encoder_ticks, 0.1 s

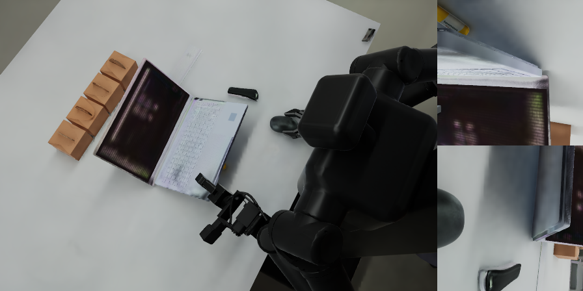R joints 52 -41 25 -107 -11 -27 -20, 157 -187 25, 85 32 -41, 35 -94 0, 63. L joints 46 22 -11 -142 107 -13 30, 294 159 132, 79 -28 -54, 58 8 81, 63. Camera 135 360 1325, 14 -26 -95, -87 -48 0
2640,1577,2331,834,1922,1740,1821,63,2572,2296,1923,433,3266,1902,2385,63

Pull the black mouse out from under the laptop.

2636,1580,2333,845,1923,1734,1823,86,2572,2296,1923,433,3266,1902,2385,62
